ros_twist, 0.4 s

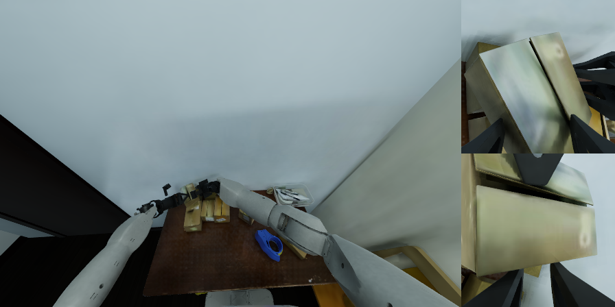R 618 277 184, 25 73 -64, 68 34 65, 24. L 566 350 194, 66 -54 -52, -13 -76 63, 56. Base. Camera 156 61 932, 74 0 -67, 0 -100 0

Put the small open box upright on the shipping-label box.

right_twist: {linear: {x: -0.020, y: -0.110, z: 0.017}, angular: {x: -0.02, y: -0.03, z: -0.10}}
right_gripper: {position: 0.024}
left_twist: {linear: {x: -0.032, y: -0.072, z: 0.010}, angular: {x: 0.08, y: 0.04, z: -0.02}}
left_gripper: {position: 0.056}
cmd_vel: {linear: {x: 0.000, y: 0.000}, angular: {z: 0.000}}
